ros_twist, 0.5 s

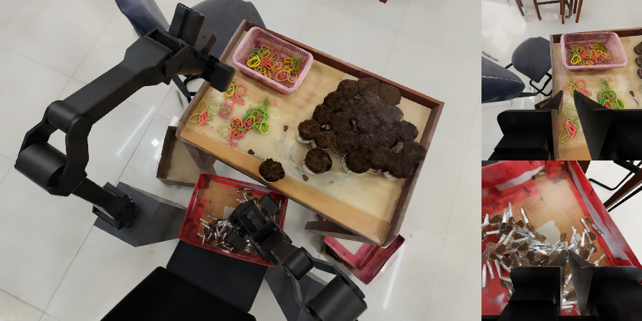R 150 -3 42, 20 39 -90, 95 -29 8, 2. L 450 259 307, 59 -8 -80, -12 -99 1, 17. Camera 106 10 921, 22 9 -97, 44 -90 1

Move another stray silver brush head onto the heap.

right_twist: {linear: {x: -0.002, y: -0.004, z: 0.015}, angular: {x: 0.01, y: 0.00, z: 0.01}}
right_gripper: {position: 0.016}
left_twist: {linear: {x: 0.000, y: 0.000, z: 0.000}, angular: {x: 0.00, y: 0.00, z: 0.00}}
left_gripper: {position: 0.017}
